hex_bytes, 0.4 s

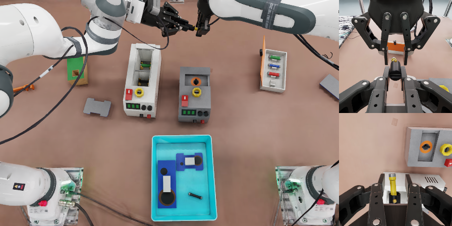R 98 748 582, -16 99 -1, 0 -1 -100, 36. L 44 729 584, 89 45 0, 0 0 -100, 20. Camera 1054, -1 95 32, 100 1 0

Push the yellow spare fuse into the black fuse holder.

9167F77038048077FE93F7FF7FC7FD800800800FF0
